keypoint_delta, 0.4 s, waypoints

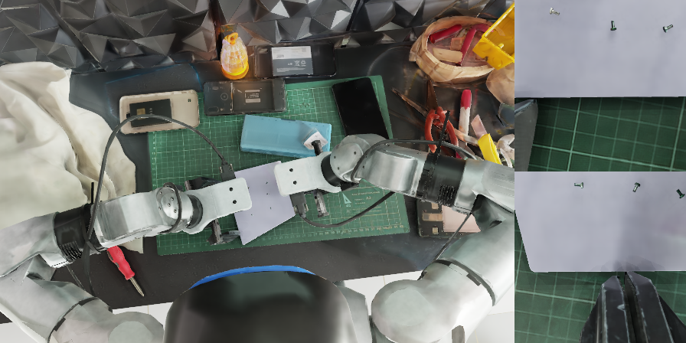R 65 670 116, -49 86 -15, -24 3 97, 0. L -50 672 82, 47 87 11, 27 -3 -96, 76. Camera 685, 0 98 22, 100 0 0

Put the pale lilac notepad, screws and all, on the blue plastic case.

R497497499492495499492494498 L505494504510496502509491511
